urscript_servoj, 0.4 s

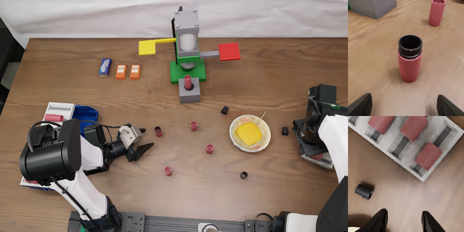R joints -11 86 55 -52 11 66, 260 -333 100, 8 -21 -97, -97 -22 -3, 36. L joints 15 109 18 38 60 49, 287 178 22, 52 -75 -40, -82 -57 0, 59. Camera -6 -4 856, 41 10 -90, 6 -100 -8
servoj([-0.1885, 1.5031, 0.9620, -0.9110, 0.1959, 1.1461]) # right
rq_move(158) # right
servoj([0.2540, 1.9104, 0.3186, 0.6627, 1.0407, 0.8569]) # left
rq_move(95) # left

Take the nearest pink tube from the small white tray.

servoj([-0.5742, 1.6585, 1.0810, -1.0065, -0.1700, 1.2197]) # right
rq_move(161) # right
rq_move(98) # left
